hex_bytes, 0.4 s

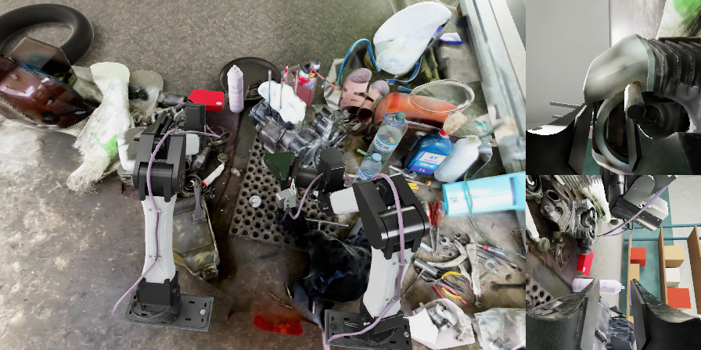R 35 768 517, -96 10 25, -7 -99 14, 32. L -357 805 621, -96 13 23, 13 99 -3, 35. Camera 1012, 2 85 52, 100 -2 0

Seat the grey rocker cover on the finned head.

800800800800800800A337FE80F7D88077FA7FD66F
